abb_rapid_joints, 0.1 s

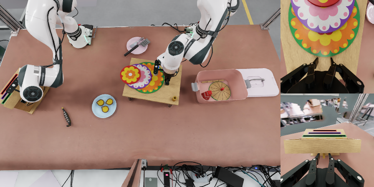R joints 48 35 -56 -106 -15 111 114, 555 -690 225, -28 -68 -68, -92 38 0, 36. L joints -25 13 -12 -120 5 130 60, 458 193 176, -3 3 -100, -98 18 3, 51. Camera 869 35 1046, -34 -2 -94, 0 100 -2
T_ROB_R: MoveAbsJ [48.4,35.5,-56.2,-105.6,-15.4,111.0,113.9], vmax, fine, tool0;
T_ROB_R: g_MoveTo 36.5;
T_ROB_L: MoveAbsJ [-25.3,12.8,-11.7,-119.6,5.3,129.7,59.8], vmax, fine, tool0;
T_ROB_L: g_MoveTo 50.6;

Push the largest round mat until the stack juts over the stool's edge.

T_ROB_R: g_MoveTo 36.3;
T_ROB_L: MoveAbsJ [-25.4,11.9,-12.0,-121.3,7.5,131.6,57.8], vmax, fine, tool0;
T_ROB_L: g_MoveTo 49.8;
